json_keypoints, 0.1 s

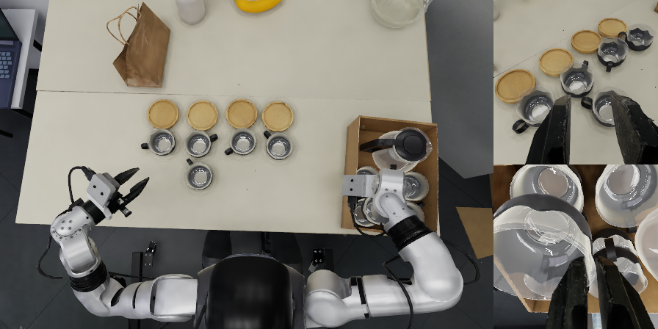R 214 -314 133, -4 -29 -96, 99 -11 -1, 4. L 232 251 213, 69 -58 -44, -64 -77 1, 26. Camera 142 1 896, 18 2 -98, 3 -100 -1
{"right": {"points": [219.5, -279.0, 247.7, 202.4, -312.4, 133.1, 226.6, -315.1, 132.8]}, "left": {"points": [149.7, 320.6, 265.1, 217.5, 233.2, 213.2, 247.1, 268.7, 212.6]}}

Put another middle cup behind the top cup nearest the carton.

{"right": {"points": [236.0, -265.7, 277.7, 221.9, -302.0, 163.8, 241.9, -303.7, 163.6]}, "left": {"points": [149.7, 320.7, 265.0, 217.4, 233.1, 213.1, 247.2, 268.9, 212.6]}}
